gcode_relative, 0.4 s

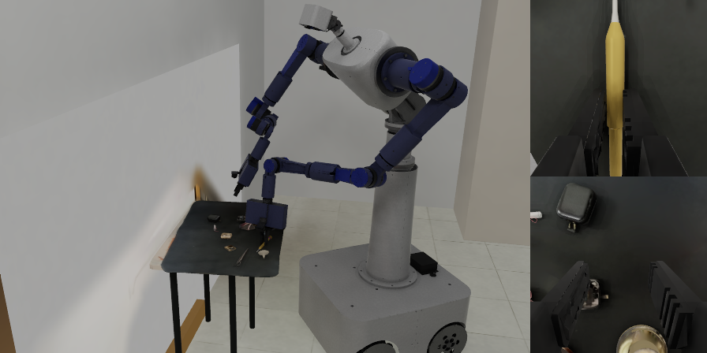R 437 -225 110, 44 -16 -88, -33 -94 0, 33. L 423 65 17, 14 14 -98, 71 -70 0, 9. Camera 1007 1675 898, -32 -88 -34, -94 34 0

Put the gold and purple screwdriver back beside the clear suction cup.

T1 G91 G1 X0.0 Y0.0 Z0.0 A0.0 B0.0 C0.0 S32.8
T2 G91 G1 X0.0 Y-0.9 Z0.2 A0.0 B0.0 C-0.1 S24.4
